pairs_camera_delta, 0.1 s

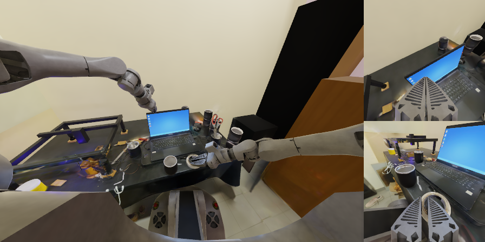R 73 265 674, -74 39 55, 35 -48 80, 18. L -200 -67 771, 8 34 94, 96 23 -17, 0. Base. Camera 613, 0 -86 -51

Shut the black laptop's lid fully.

R: position x=+0 y=+0 z=+0 rotation rx=+0.0 ry=+0.1 rz=+0.0 grip=+1 | L: position x=-13 y=-20 z=+17 rotation rx=+4.3 ry=-4.0 rz=-5.4 | base forward=+0 left=+0 turn_left=+0.0
